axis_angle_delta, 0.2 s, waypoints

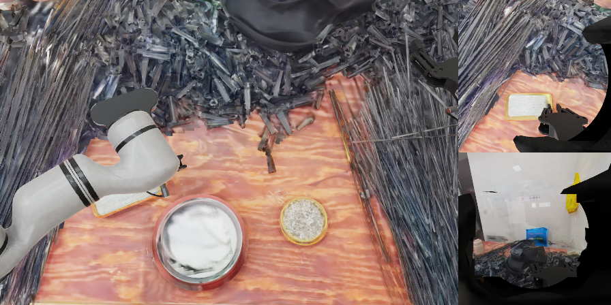R 516 -314 250, 92 27 -29, 28 -96 -2, 62. L 361 121 33, 13 5 -99, 36 -93 0, 19. Camera 159 -5 908, 27 1 -96, 2 -100 0

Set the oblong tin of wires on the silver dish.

left position: 0.1 0.1 -1.3; rotation: -0.01 0.01 -1.00 0.6; gripper: 2.1
